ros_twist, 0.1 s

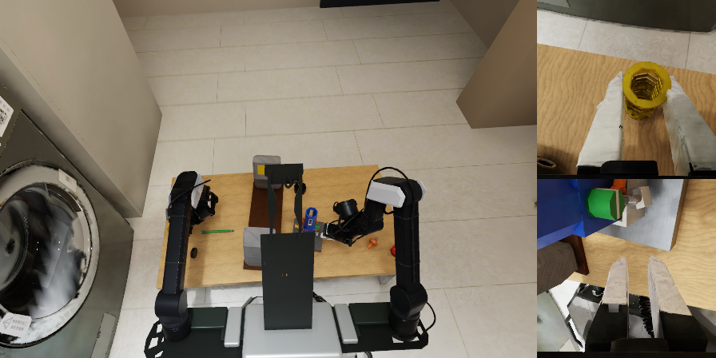R 261 -155 366, 22 46 -86, -14 -86 -49, 15. L 328 443 333, -20 85 -49, 98 22 -1, 30. Camera -189 39 1439, 56 1 -83, -3 -100 -3

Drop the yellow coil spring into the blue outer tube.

right_twist: {linear: {x: 0.000, y: 0.000, z: 0.000}, angular: {x: 0.00, y: 0.00, z: 0.00}}
right_gripper: {position: 0.015}
left_twist: {linear: {x: -0.007, y: 0.002, z: 0.061}, angular: {x: 0.00, y: 0.00, z: 0.00}}
left_gripper: {position: 0.000}
